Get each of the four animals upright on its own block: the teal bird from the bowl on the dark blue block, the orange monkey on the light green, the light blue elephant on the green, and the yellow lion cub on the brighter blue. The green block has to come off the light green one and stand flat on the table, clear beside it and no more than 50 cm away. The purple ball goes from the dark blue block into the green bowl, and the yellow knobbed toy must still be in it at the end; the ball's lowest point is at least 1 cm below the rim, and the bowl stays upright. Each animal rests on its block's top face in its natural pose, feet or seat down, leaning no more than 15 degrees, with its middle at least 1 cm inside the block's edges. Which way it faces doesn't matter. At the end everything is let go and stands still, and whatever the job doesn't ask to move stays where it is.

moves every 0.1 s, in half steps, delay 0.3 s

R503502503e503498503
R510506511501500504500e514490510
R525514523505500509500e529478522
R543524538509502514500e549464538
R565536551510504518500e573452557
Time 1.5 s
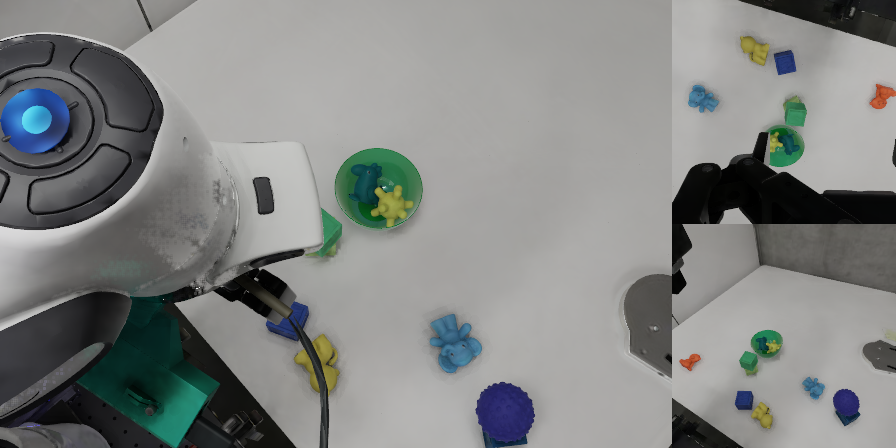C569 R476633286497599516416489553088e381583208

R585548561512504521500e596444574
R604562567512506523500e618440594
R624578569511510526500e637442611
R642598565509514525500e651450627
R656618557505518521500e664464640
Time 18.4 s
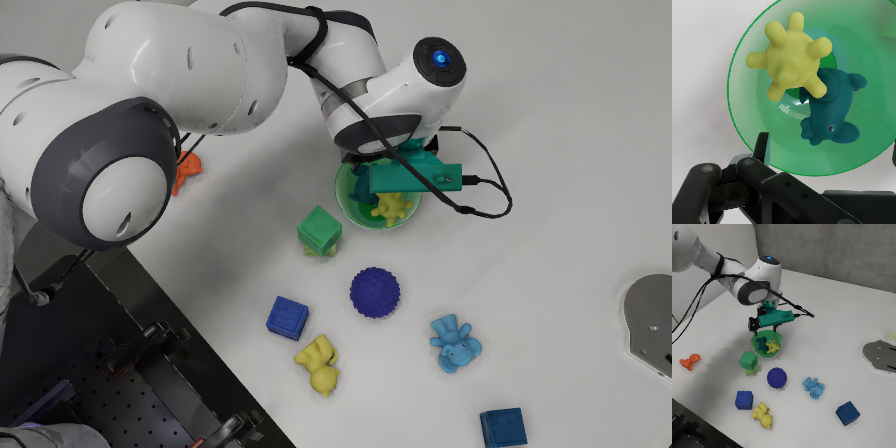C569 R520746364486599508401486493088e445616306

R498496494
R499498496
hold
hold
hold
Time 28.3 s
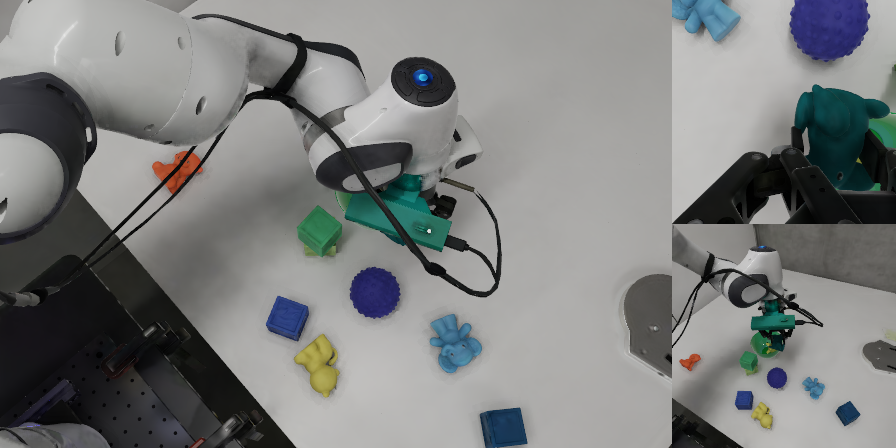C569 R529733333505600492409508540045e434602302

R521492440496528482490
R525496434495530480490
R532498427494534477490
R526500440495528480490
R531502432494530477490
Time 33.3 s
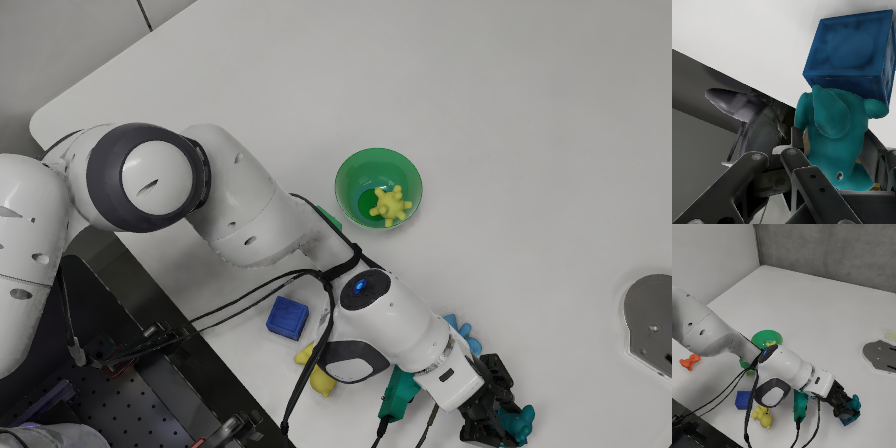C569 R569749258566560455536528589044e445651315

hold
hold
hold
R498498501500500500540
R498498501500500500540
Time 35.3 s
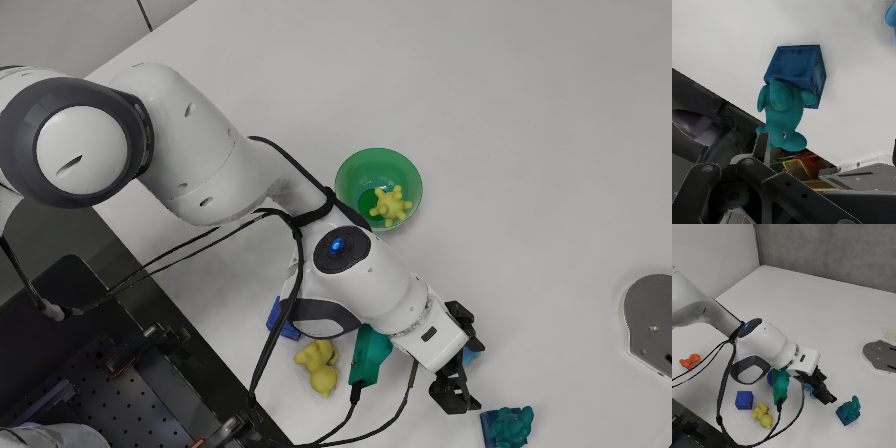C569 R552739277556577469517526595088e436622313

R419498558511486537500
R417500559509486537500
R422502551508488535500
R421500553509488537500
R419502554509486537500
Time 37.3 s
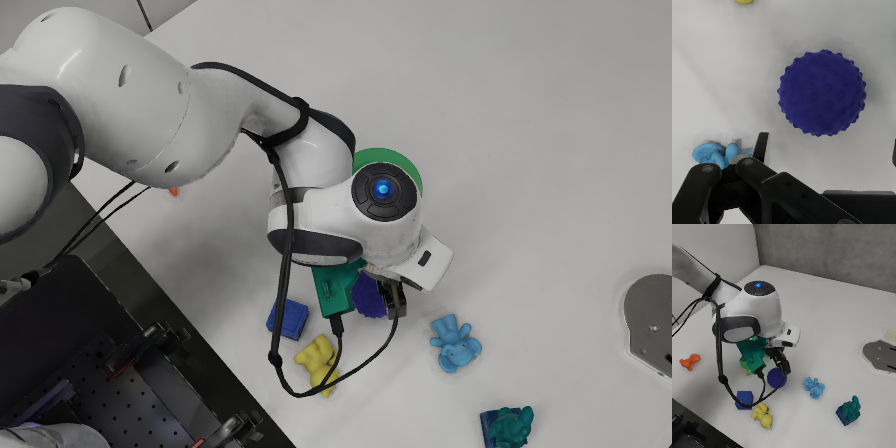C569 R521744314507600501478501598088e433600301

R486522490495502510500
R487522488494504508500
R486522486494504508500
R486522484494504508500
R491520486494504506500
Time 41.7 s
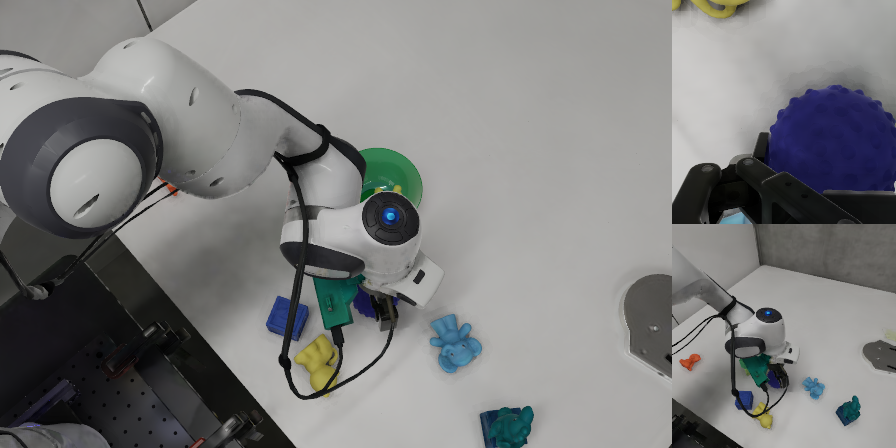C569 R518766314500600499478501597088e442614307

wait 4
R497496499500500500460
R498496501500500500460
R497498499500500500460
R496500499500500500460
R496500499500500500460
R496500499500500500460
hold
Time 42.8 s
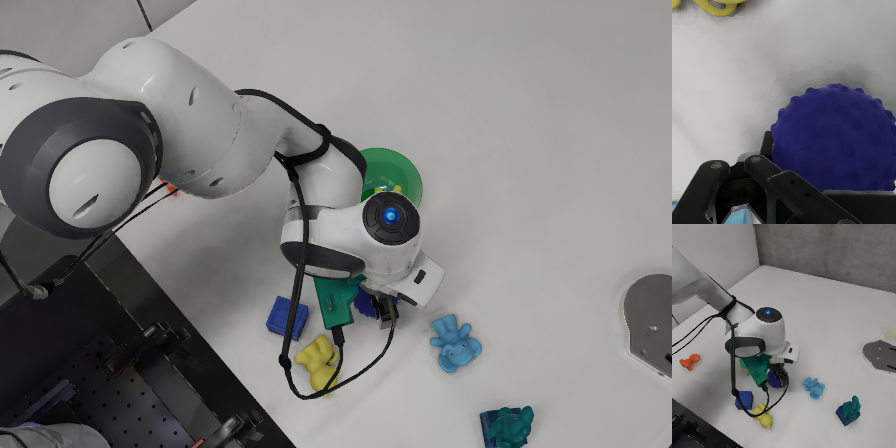C569 R518765314500600499478501597081e442614307

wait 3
R498478501
R498458501
R498418505
R494380508
R485358531
R476350553502502506490
R468358577502504506490
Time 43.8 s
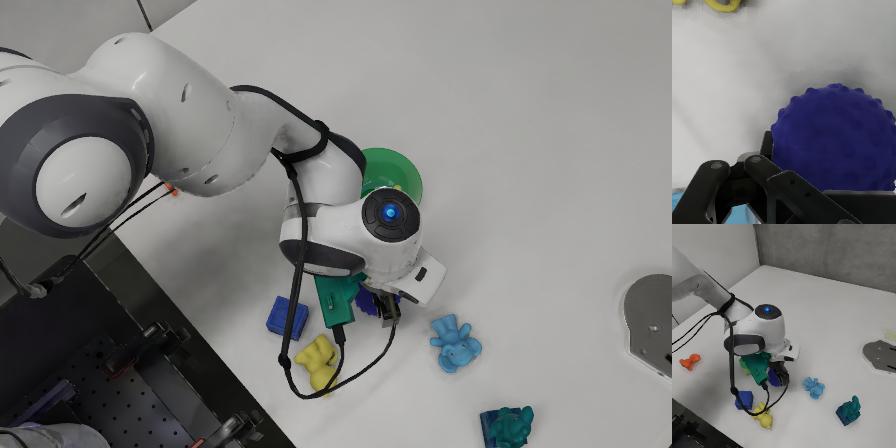C569 R519761314502600499477501597081e439611306

R465370589500504506490
R465386599498504505490
R470398606495504504490
R480418605495504504490
R488434598494504502490
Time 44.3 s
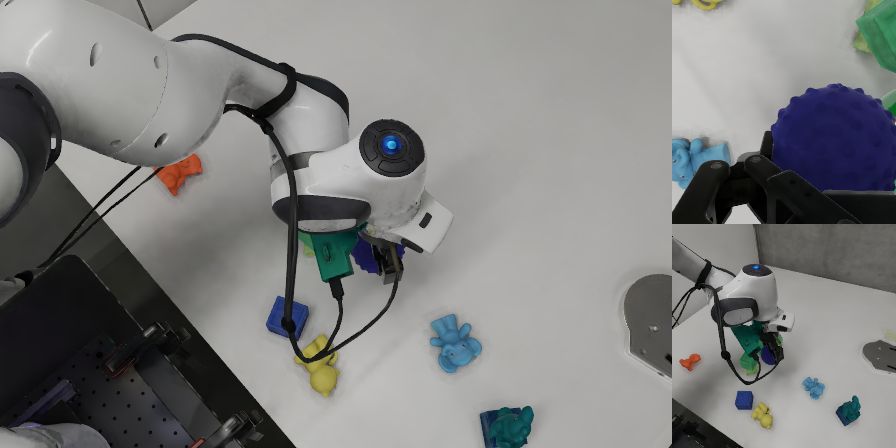C569 R517736327501600502476499597081e429598300

R495448587494504502490
R501464557492504501490
R504500547492504501490
R505534545491504499490
R506554547491504499490
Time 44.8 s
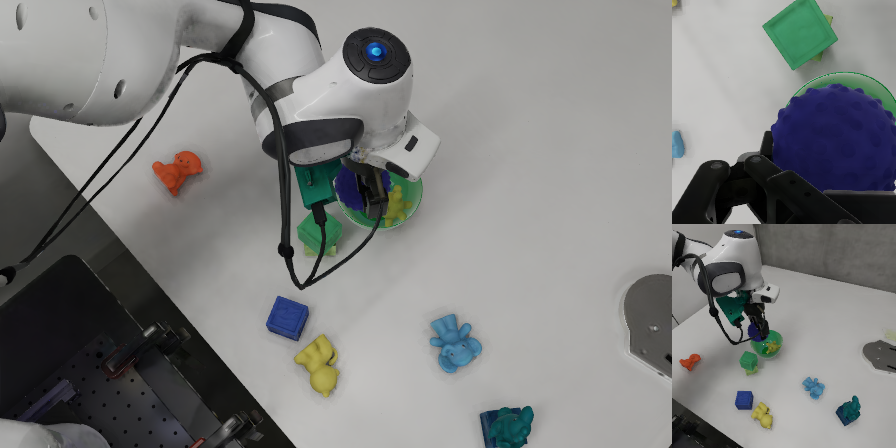C569 R512723347500600504476496597080e422595299

R507580538491504499490
R514594529493504498490
R521600518493504498490
R524580513495504498490
R525570510
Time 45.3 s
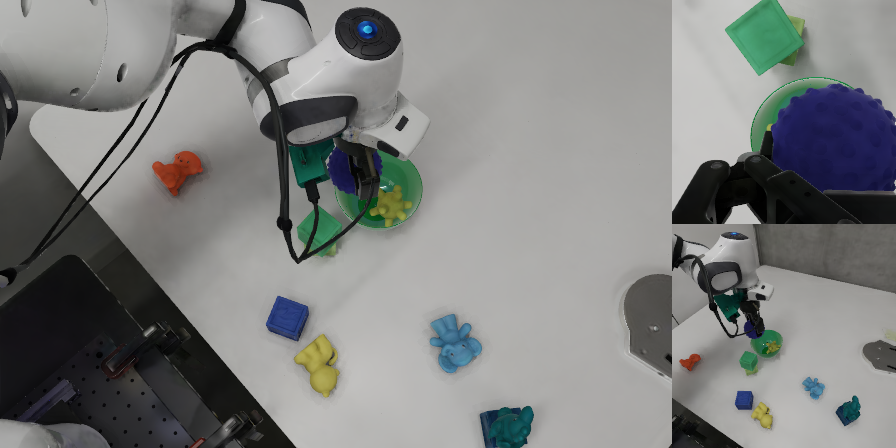C569 R509728354499600502476497597080e422599303

R524556513
R520550514
R518544515
R517538513
R517534513
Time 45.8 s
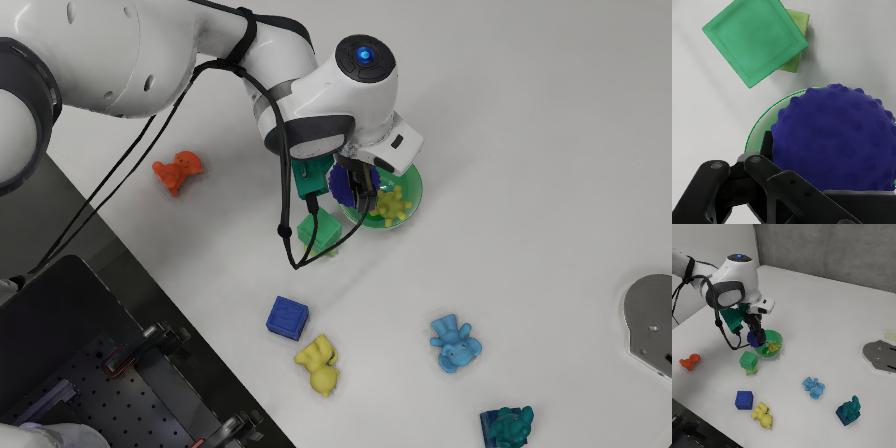C569 R509742354499600500478500598080e425608309

R517530513
R517528511
R517528511
R516530509
R516524509
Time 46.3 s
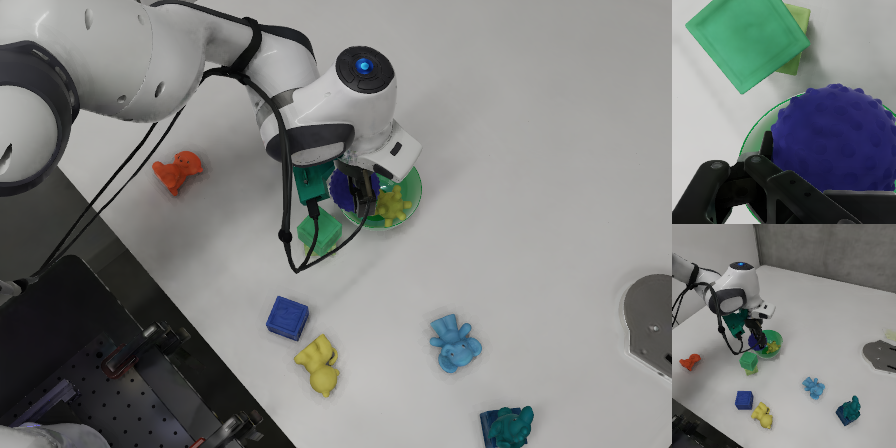C569 R510748355499600500478500598080e426611311

R514520510
R515514512
R515510512
R515510512
R514510510
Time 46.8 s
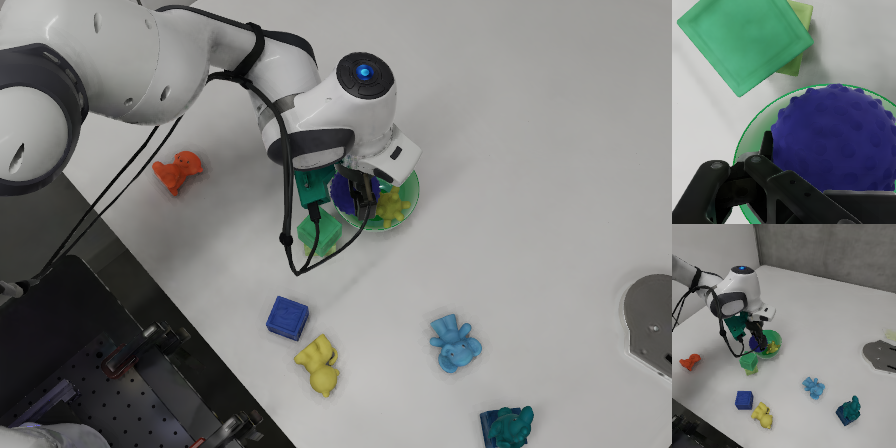C569 R510750354499600500478500598080e427613312

R512510509
R508508504
R503504503
hold
R496498499
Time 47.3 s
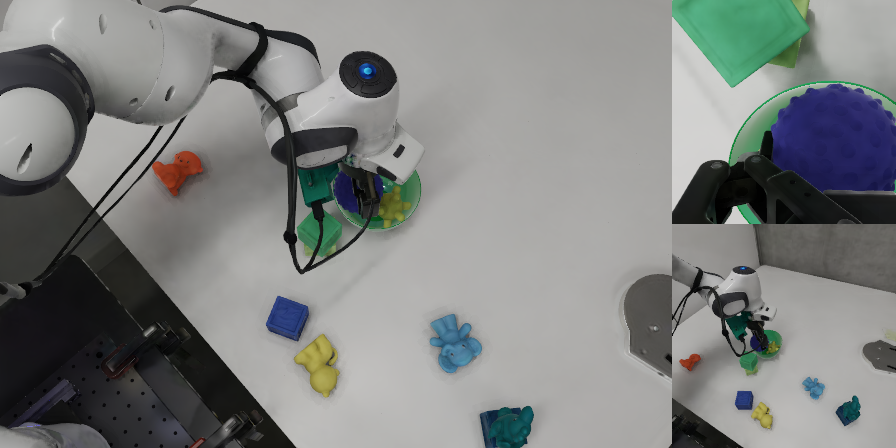C569 R511751356500600500478500598080e427615312

R496496499
R496496499
R496496499
R496496499
R497496499
R497496499
R497496499
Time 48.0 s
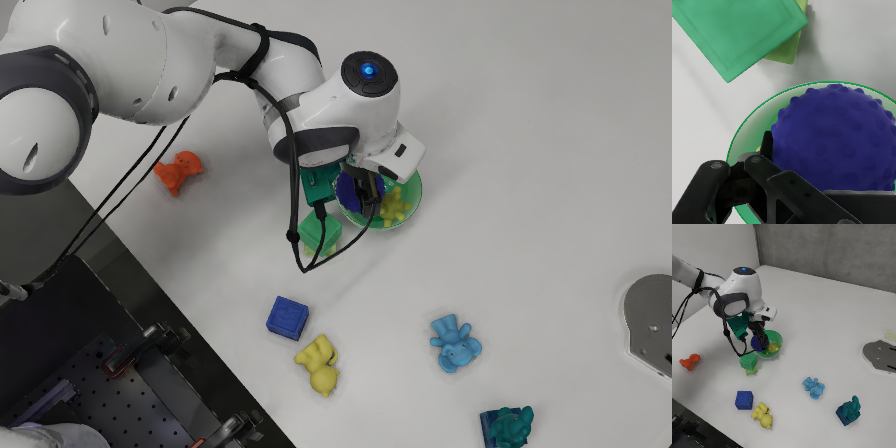C569 R512752356500600500478500597080e428616313

R497496499500500500514
R497496499500500500507
R499494498500500500507
R499494498
R499476498
R497458499
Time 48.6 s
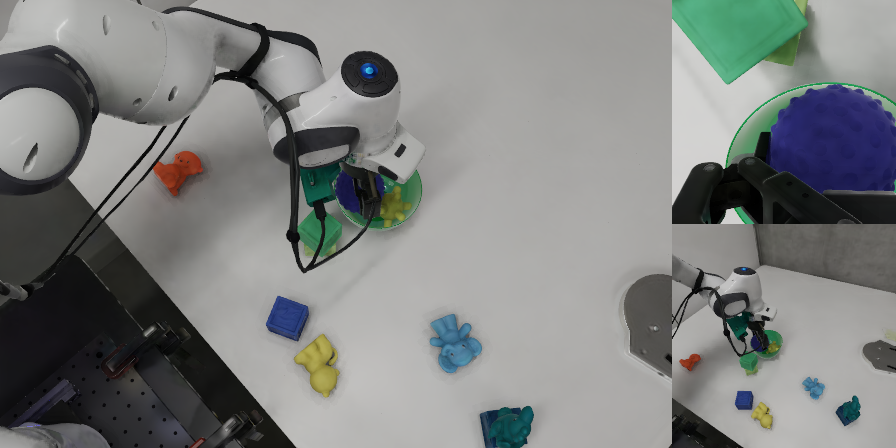C569 R512752356500600500478500597087e428616313

R497422497500492500500
R494394494497486499500
R480382479497470499500
R465382466498458501500
R441412442498452501500
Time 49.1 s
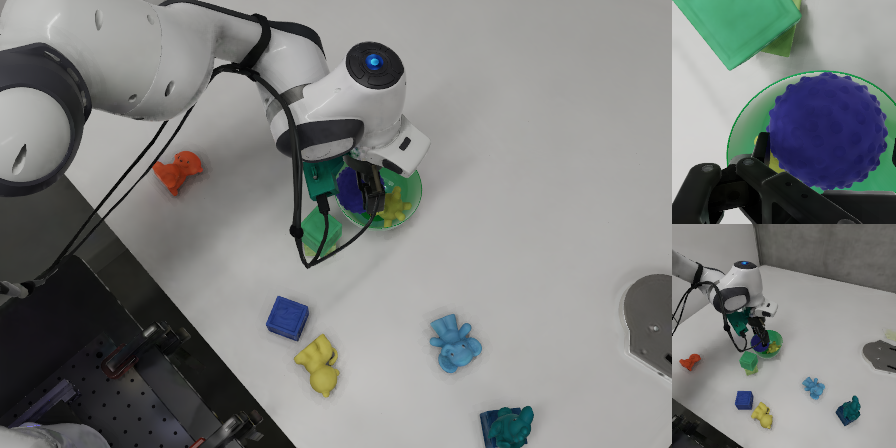C569 R513746357500600501477499597087e427612311

R427442426498450501500
R430468429498460501500
R432490428499460498500
R440500432499462496500
R448504436498464494500
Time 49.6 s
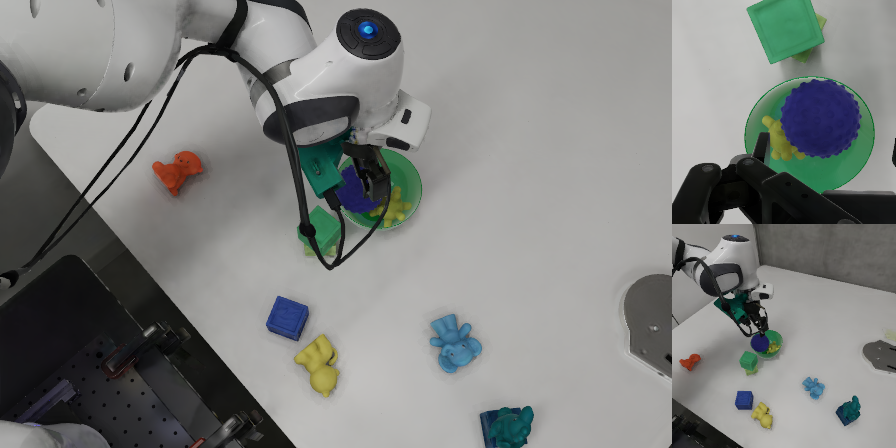C569 R508728352498600501454499589087e422598303

R459502451500472494500
R470510464500476494500
R480514473500478494500
R488520479500478494500
R493522486500480494500
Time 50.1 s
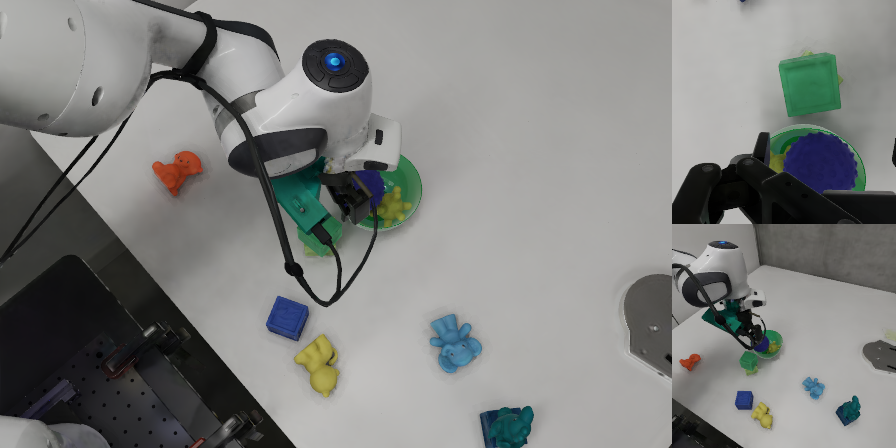C569 R498728342497600500437498577087e419591296

R494522489500484494500
R499520490502486493500
R501520491502486493500
R501520491502488495500
R504516492502490495500
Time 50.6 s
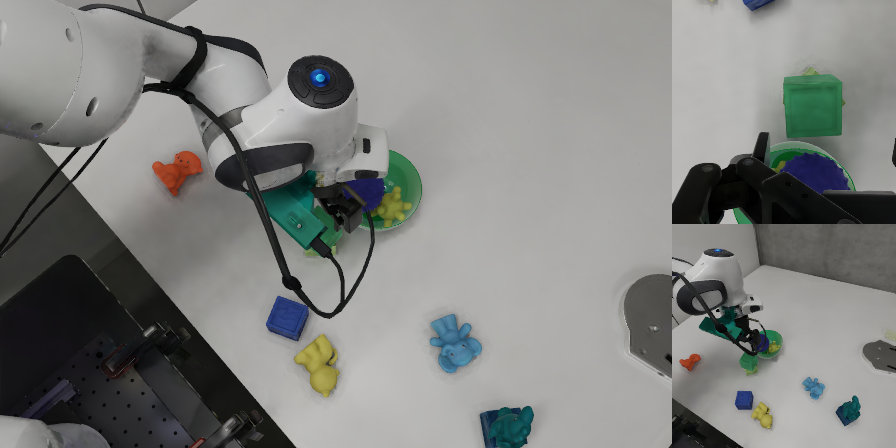C569 R495731339497600499428499570087e419590295

R505512496502494495500
R508508497502496495500
R508506499502498493500
R508506499502498493500
R508506499502500493500
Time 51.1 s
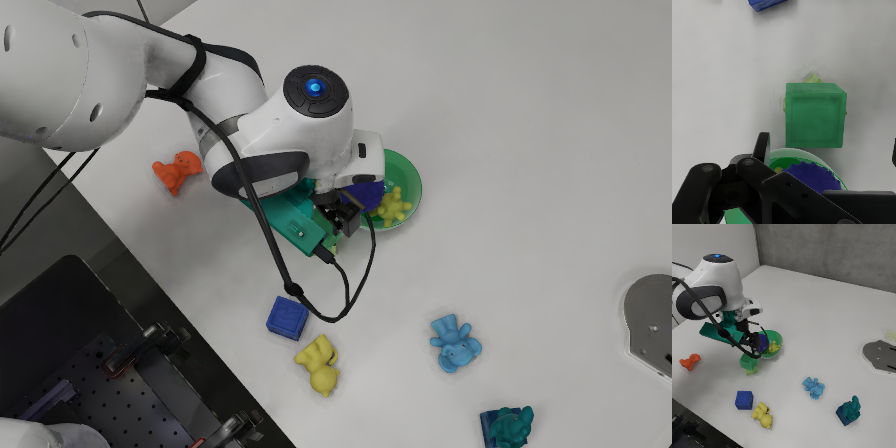C569 R494734338497600499424498565087e420590295

R506506498
R504504499
hold
hold
hold
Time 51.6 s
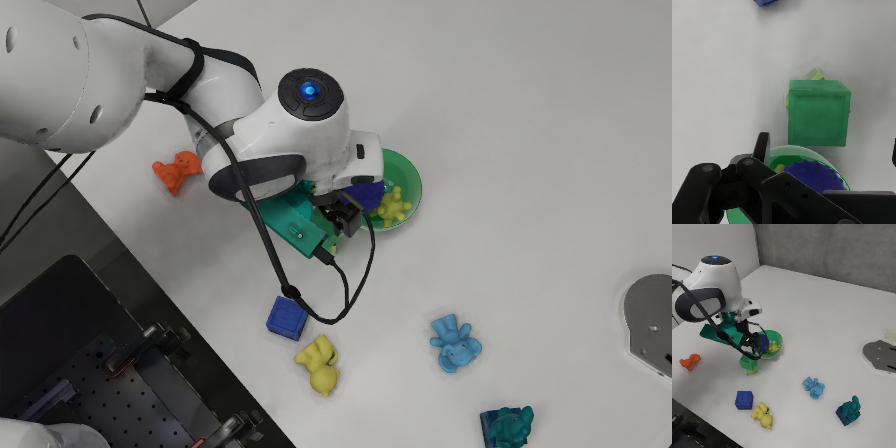C569 R495734338500600500424500565087e420590295

hold
R500528500501500502491
R500550500500500500491
R502566499498500501494
R505566496
R508560499
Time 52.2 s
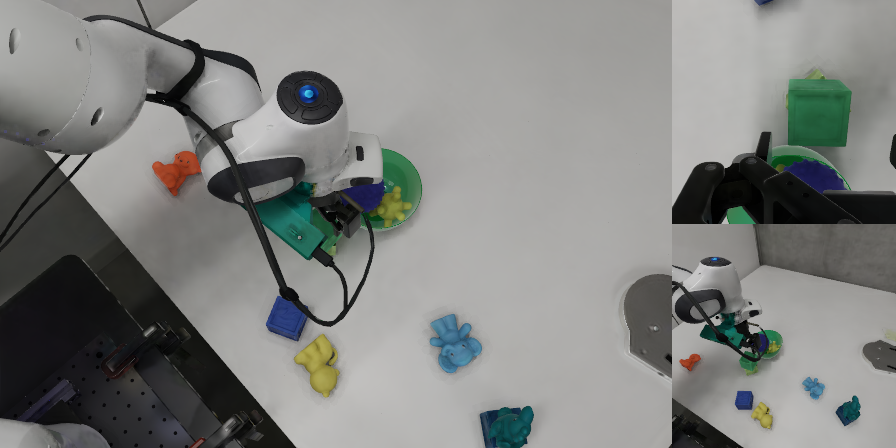C569 R494736338500600501424499565081e421591295

R513550506
R513542508
R514536510
R513532508
R512530509
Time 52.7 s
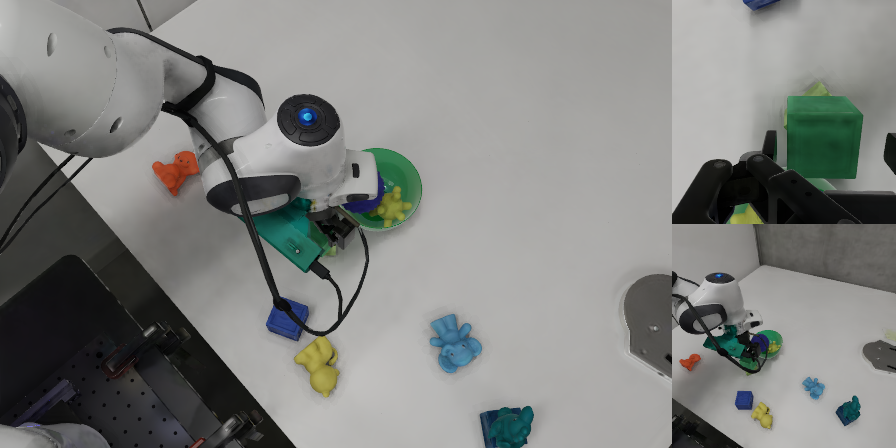C569 R493745336499600500424499565078e423595300

R512528509
R511528507
R511524507
R511518507
R511514507
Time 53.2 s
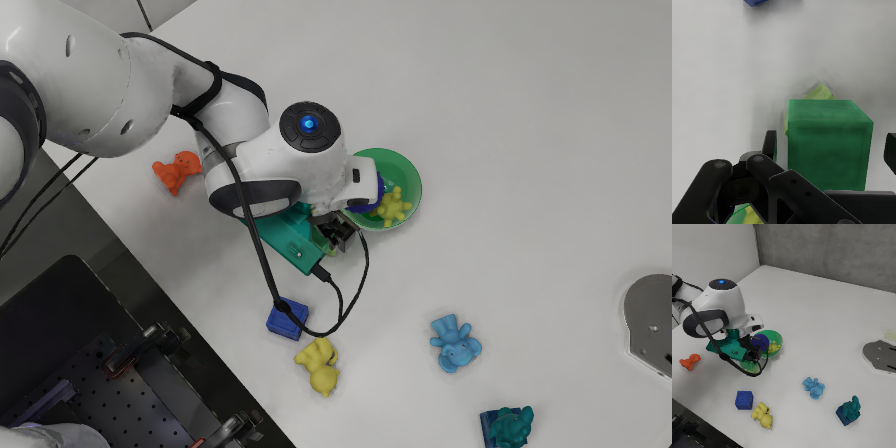C569 R493749337499600500424499565078e425598302

R509510507
R509508507
R508508506
R506506504
R503504501
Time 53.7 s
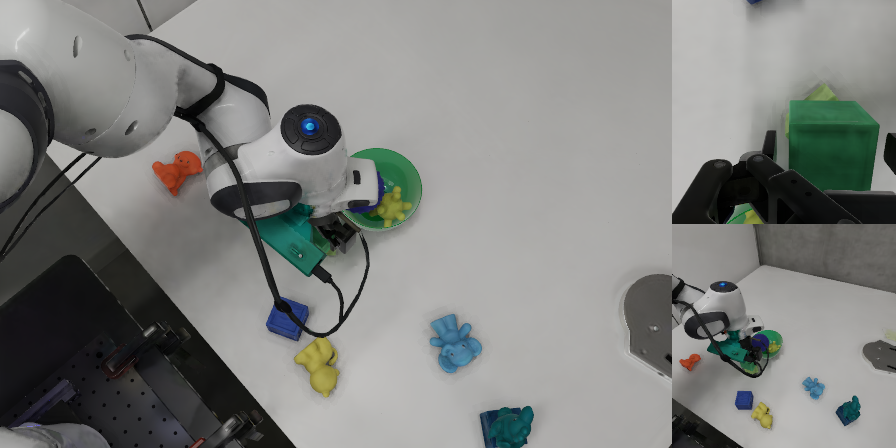C569 R494751337499600500424499565078e425600303

hold
hold
hold
hold
hold
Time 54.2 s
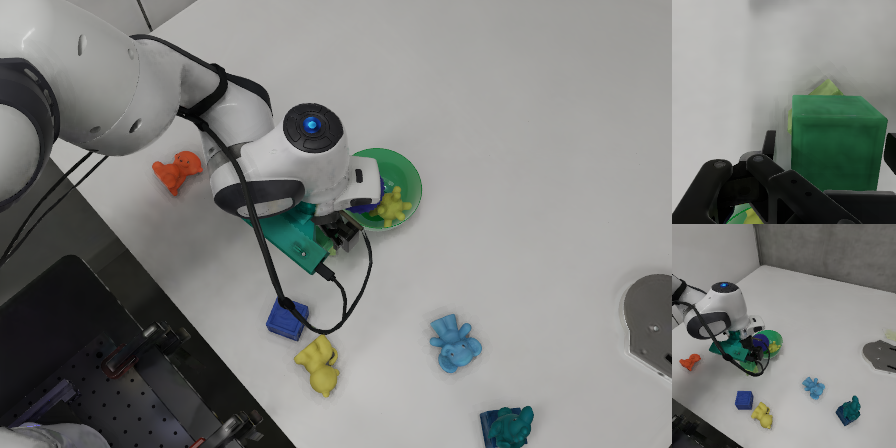C569 R495752338500600500424500565078e425601304

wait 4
R497498499500500500460
R498498501500500500460
R498498501500500500460
R498498501500500500460
R498498501500500500460
R497498499500500500460
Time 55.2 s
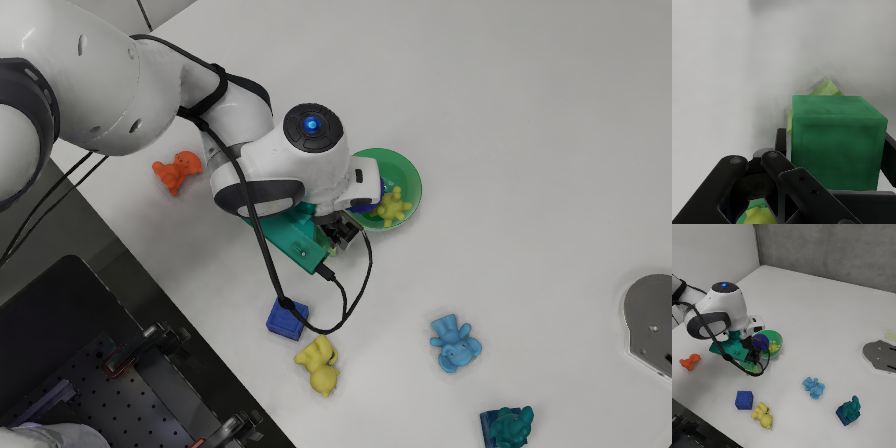C569 R495752338500600500424500565059e425601304

R497498499500500500460
R497498499500500500460
hold
hold
hold
